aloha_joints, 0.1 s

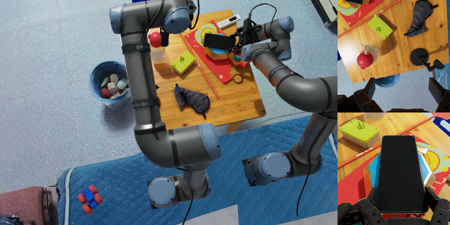R joints -94 -117 -101 -35 131 -65, 661 -254 150, 27 64 -72, 92 -39 0, 80. L joints -92 -105 -51 -113 94 100, 568 114 475, 1 6 -100, -97 23 1, 88. Camera -18 221 1357, 30 -6 -95, -21 -98 0
[-1.614, -1.835, -0.888, -1.979, 1.637, 1.743, 1.00, -1.637, -2.036, -1.756, -0.612, 2.286, -1.135, 0.91]

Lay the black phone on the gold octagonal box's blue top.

[-1.614, -1.835, -0.888, -1.979, 1.637, 1.743, 1.00, -1.638, -2.040, -1.762, -0.604, 2.287, -1.137, 0.74]
